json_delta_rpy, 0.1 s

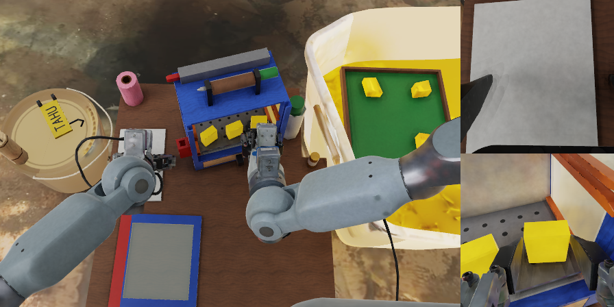R 558 26 89, 88 5 -47, 6 -100 0, 48. L 494 306 14, 53 11 -84, 4 -99 -10, 101. Camera 94 79 969, 40 1 -92, 4 -100 0

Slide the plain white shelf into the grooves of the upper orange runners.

{"right": {"position": {"x": -10.2, "y": -0.9, "z": 4.6}, "rotation": {"roll": 0.0, "pitch": 0.0, "yaw": 0.2}, "grip": 0.48}, "left": {"position": {"x": 0.2, "y": 3.1, "z": -0.5}}}
